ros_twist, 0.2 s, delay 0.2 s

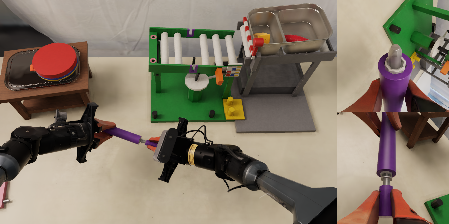R 307 25 160, 42 75 -50, 91 -34 25, 14. L 351 148 165, 45 -65 -61, 60 -29 75, 24. Camera -2 -8 849, 51 -1 -86, -2 -100 0

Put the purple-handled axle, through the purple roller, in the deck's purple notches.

right_twist: {linear: {x: -0.001, y: -0.003, z: 0.001}, angular: {x: -0.04, y: -0.03, z: 0.04}}
right_gripper: {position: 0.000}
left_twist: {linear: {x: 0.000, y: 0.000, z: 0.000}, angular: {x: 0.00, y: 0.00, z: 0.00}}
left_gripper: {position: 0.000}
